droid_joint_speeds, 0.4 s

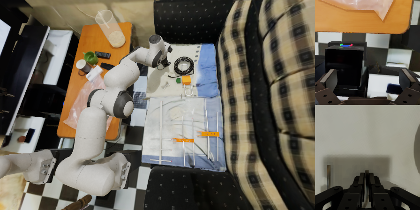R joints -13 67 -13 -59 11 134 -38, 748 -577 102, 12 -11 -99, -53 -85 3, 5. L joints 0 -42 1 -153 1 112 44, 329 277 413, 0 0 -100, -100 -2 0, 85. Camera 144 -641 1034, 28 11 -95, 3 -99 -11

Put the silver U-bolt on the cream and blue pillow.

[-0.01, 0.00, 0.02, 0.00, -0.02, 0.00, 0.02, 1.00, 0.00, 0.00, 0.00, 0.00, 0.00, 0.00, 0.00, 0.00]
